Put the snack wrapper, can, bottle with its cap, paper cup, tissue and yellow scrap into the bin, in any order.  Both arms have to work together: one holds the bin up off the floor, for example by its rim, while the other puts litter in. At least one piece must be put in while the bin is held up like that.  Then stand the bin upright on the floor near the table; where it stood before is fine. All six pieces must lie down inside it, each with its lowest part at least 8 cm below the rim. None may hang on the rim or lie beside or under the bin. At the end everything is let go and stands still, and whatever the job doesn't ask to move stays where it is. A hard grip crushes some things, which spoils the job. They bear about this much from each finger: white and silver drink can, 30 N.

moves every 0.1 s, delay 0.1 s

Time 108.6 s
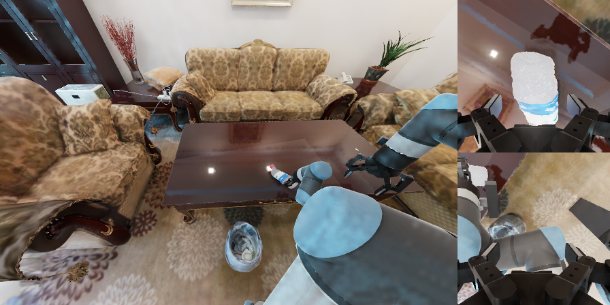C546 R620608314486598487568500427084 L596680367499590543421525445084

L501513506
L501514505
L501513505
L501514505
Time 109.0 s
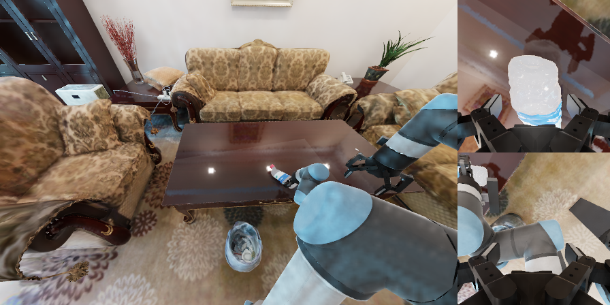C546 R620608314486598487568500427084 L597685368499590543421525445084

L501513506
L501512505
L501506503500501499460
L500502501500501499460
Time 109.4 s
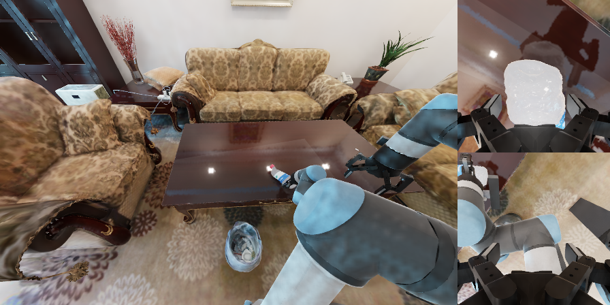C546 R620608314486598487568500427084 L598689370499590543420525445082

L500499501500501500460
L499500501500500500460
L499500501500500500460
L499500500500500500460
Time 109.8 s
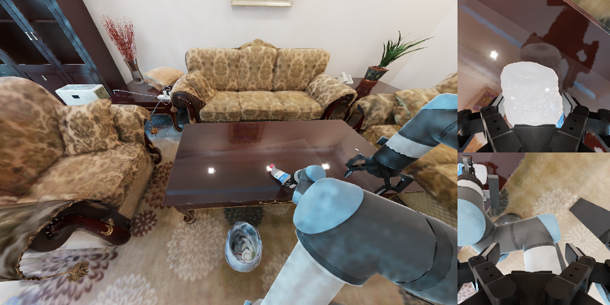C546 R620608314486598487568500427084 L598689370500590543420526445070

hold
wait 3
L498489497
L496478493
L495470491
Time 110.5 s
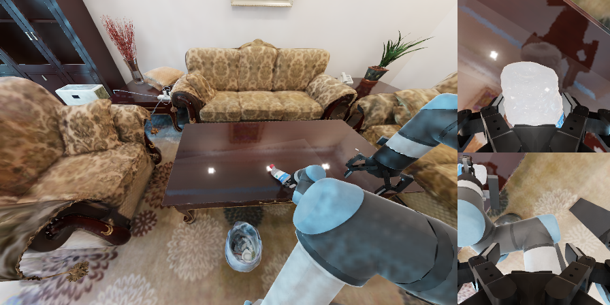C546 R620608314486598487568500427084 L597686369500591542420525445070

L496469491
L498479495
L499489497
L500497499
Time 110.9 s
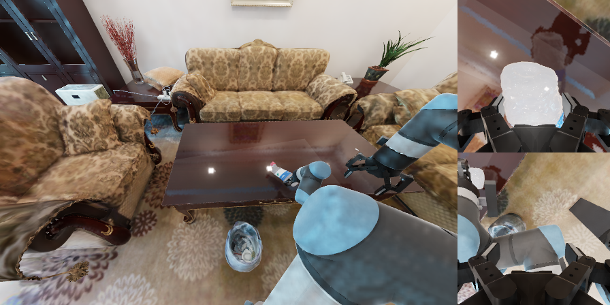C546 R620608314486598487568500427084 L596679367500591542420525445069

L500497499
L500497500
L500497500
L500497500
L500498500
hold
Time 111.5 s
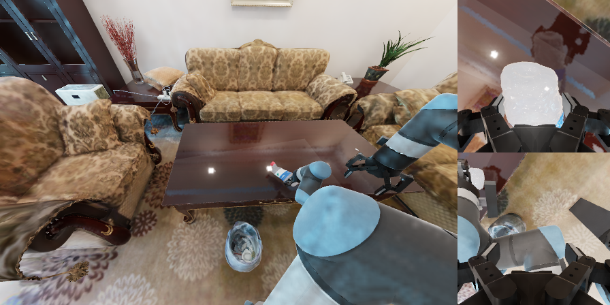C546 R620608314486598487568500427084 L596679367500590543420526445069

hold
hold
L492499496498499499490
L471497484493498498490
L443493464485496496490
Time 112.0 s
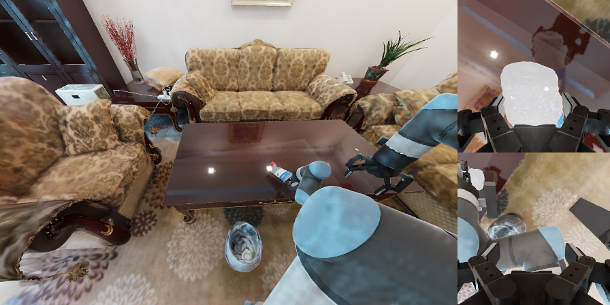C546 R620608314486598487568500427084 L593678365500592540421525444070

L420488442478493493490
L411483422474490489490
L414480407473488486490
L426478400475488484490
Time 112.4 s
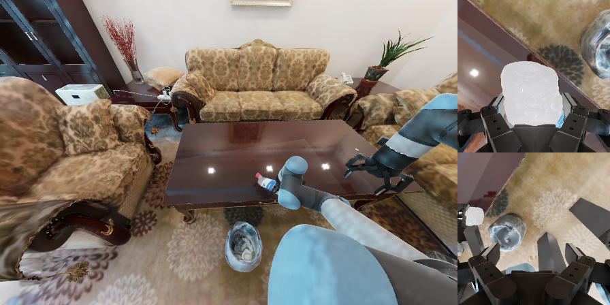C546 R620608314486598487568500427084 L567674344507599516429516432070

L444478405478488484490
L462481422483489486490
L478487449489492490490
L491494477496496495490
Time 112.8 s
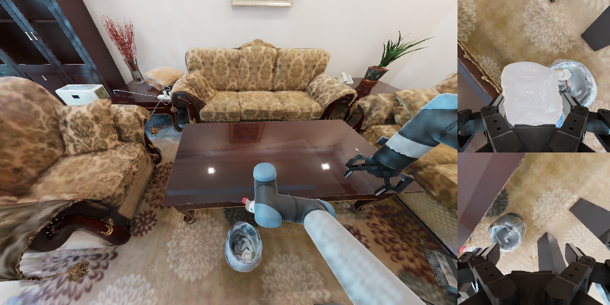C546 R620608314486598487568500427084 L547666310526596491443508418069

L497499494
hold
hold
hold
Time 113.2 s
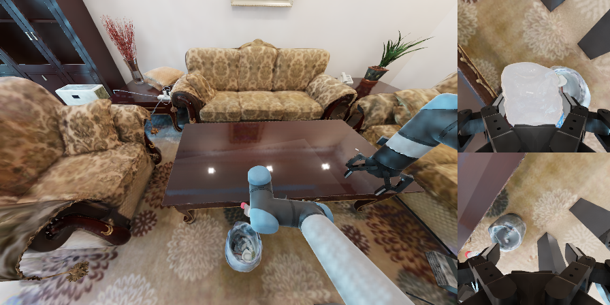C546 R620608314486598487568500427084 L546666308527596491444508418069

L499507500498499499490
L495526500495497495490
L489551499491493491490
L483574495489489486490
L480588487487485483490
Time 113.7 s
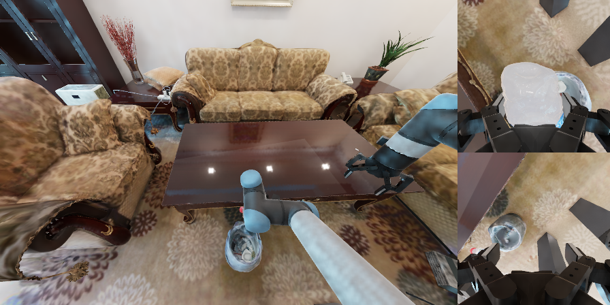C546 R620608314486598487568500427084 L543680308537592485451506413069

L479593478487483480490
L481589472488482480490
L484578469490483481490
L489561471492486485490
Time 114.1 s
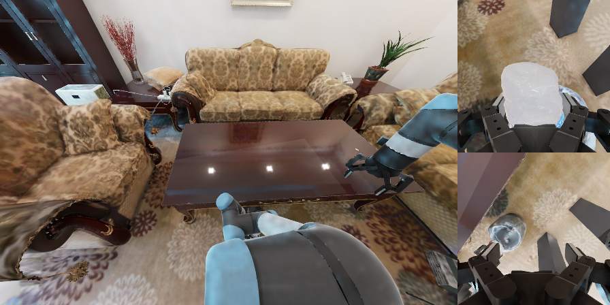C546 R620608314486598487568500427084 L536712299561577484472502404069

L494539479495491490490
L498518489498496496490
L500506496
L500502499
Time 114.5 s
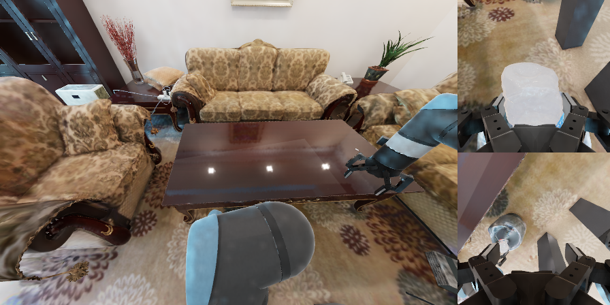C546 R620608314486598487568500427084 L534721294569571486479500402069

hold
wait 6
L500506500
L500512500
L500517500499500499490
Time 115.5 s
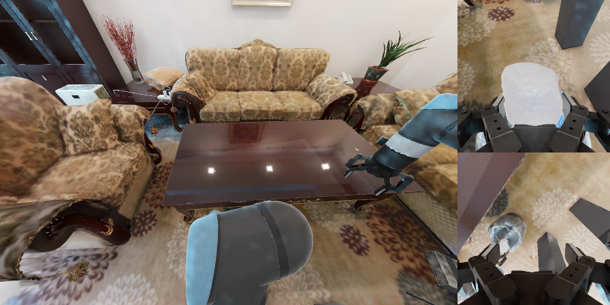C546 R620608314486598487568500427084 L534724294569571486479500402069

L500512500
L500512500
L500513500
L500517500
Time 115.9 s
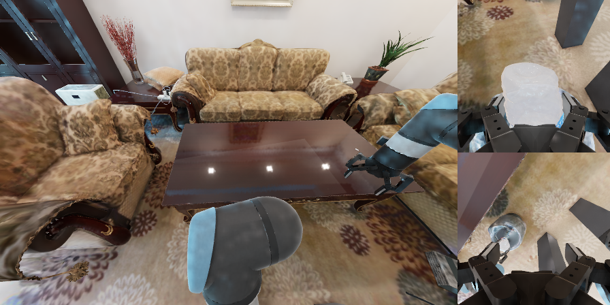C546 R620608314486598487568500427084 L535729294570570485479499402069

L500514501
L500513501
L500514501
L500516500
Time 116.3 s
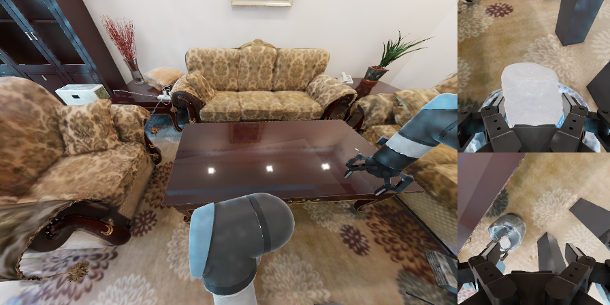C546 R620608314486598487568500427084 L535734294570570485479499402069

L500514500
L500514500
L500515501
L500517501
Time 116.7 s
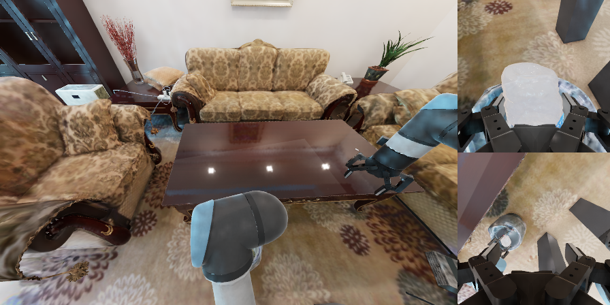C546 R620608314486598487568500427084 L535739294570570485479499402069

L500514501
L500513501
L500514501
L500516501
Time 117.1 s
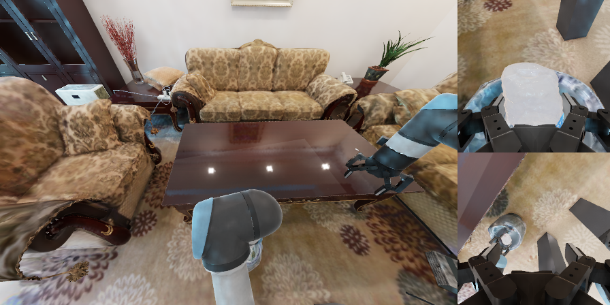C546 R620608314486598487568500427084 L534744294570570485479499402069

L500514500
L500514500
L500515500
L500517501
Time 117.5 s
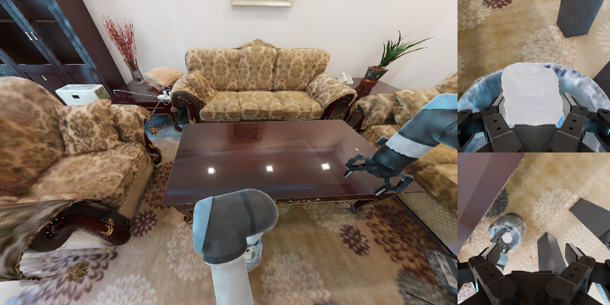C546 R620608314486598487568500427084 L535750294570570485479499402069

L500514501
L500514501
L500514501
L500517501
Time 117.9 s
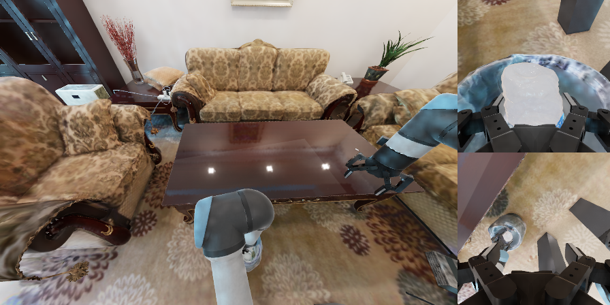C546 R620608314486598487568500427084 L534755294570570485479499402069

L500511500
L501505500500500500516
L501500500500500500516
L500499500500500500516
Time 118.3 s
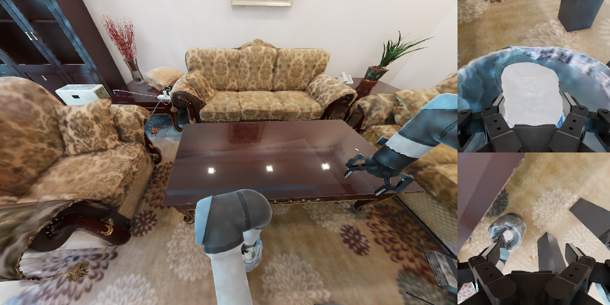C546 R620608314486598487568500427084 L535758294570570485479499402074

L500499500500500500511
L500489500
L500478501
L500460501
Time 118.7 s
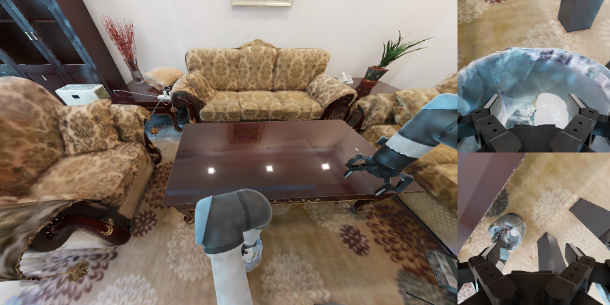C546 R620608314486598487568500427084 L535755294570570485480499402085

L500449501
L495443502502500506500
L490445503503500511500
L484457504504500516500
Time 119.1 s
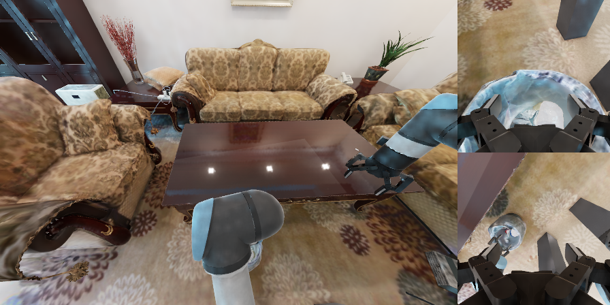C546 R620608314486598487568500427084 L533737294565574486480499402085

L482467504504500518500
L481475504504500520500
L481475504504500520500
L480475505504500520500
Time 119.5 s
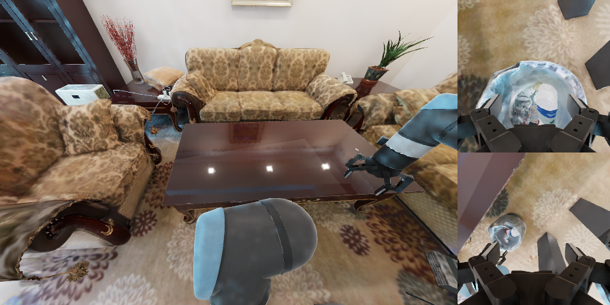C546 R620608314486598487568500427084 L526727295546588490480499402085

L480475505505500520500
L480475505505500520500
L480475505505500520500
L481475505504500519500
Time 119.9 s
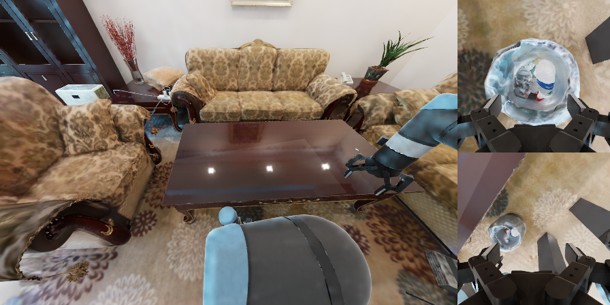C546 R620608314486598487568500427084 L519718297523597495480499402085

L481475504504500519500
L485480503503500515500
L488484502503500512500
L494492502502500506500
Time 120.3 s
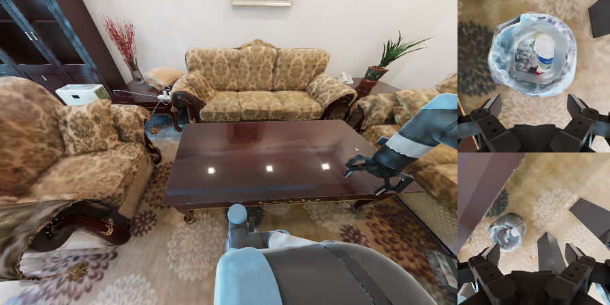C546 R620608314486598487568500427084 L513711298503600499480499402085

L498495501501500503500
hold
hold
hold
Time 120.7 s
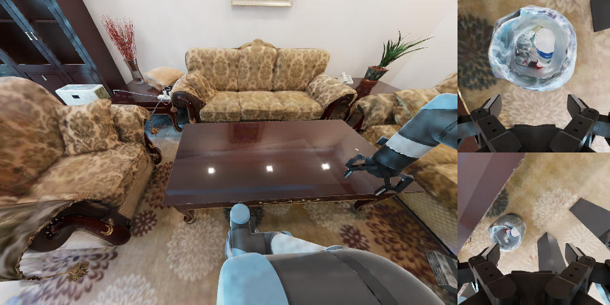C546 R620608314486598487568500427084 L513710298501600499480499402085

hold
hold
hold
hold
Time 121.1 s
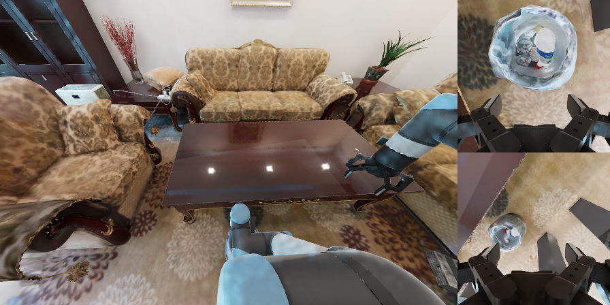C546 R620608314486598487568500427084 L513710299501600499480500402085

hold
hold
hold
hold
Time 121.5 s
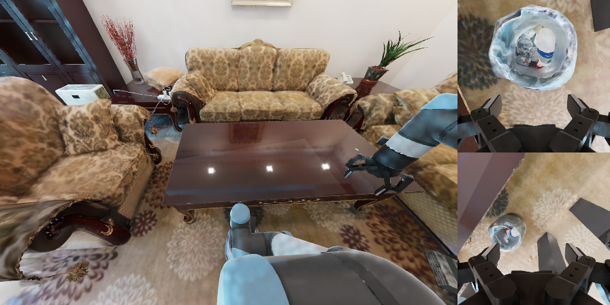C546 R620608314486598487568500427084 L513710299501600500480500402085

hold
hold
hold
hold
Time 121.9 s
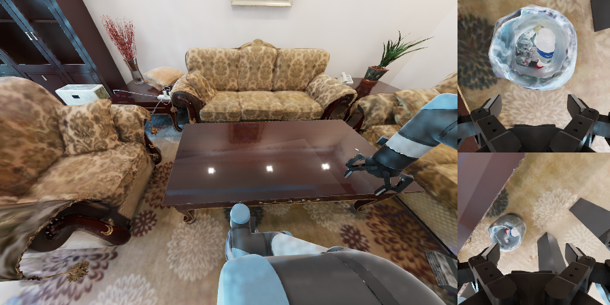C546 R620608314486598487568500427084 L513710299501600499480500402085

done
